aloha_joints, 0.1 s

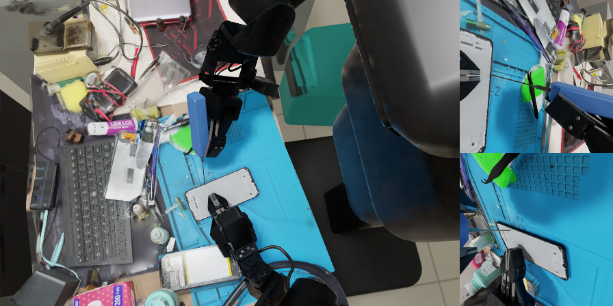R joints 35 -35 8 -121 137 -38 -17, 238 -132 85, 40 69 -61, -44 72 54, 39. L joints 15 27 -40 -97 -5 5 -25, 237 -21 27, 30 -81 -51, -94 -33 -2, 1. Camera 223 97 840, -4 -26 -96, -99 16 0
[0.262, 0.479, -0.701, -1.689, -0.090, 0.080, -0.440, 0.01, 0.610, -0.618, 0.142, -2.115, 2.383, -0.659, -0.299, 0.36]

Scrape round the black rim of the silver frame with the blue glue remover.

[0.265, 0.482, -0.703, -1.670, -0.095, 0.089, -0.438, 0.02, 0.662, -0.631, 0.129, -2.133, 2.389, -0.634, -0.304, 0.00]
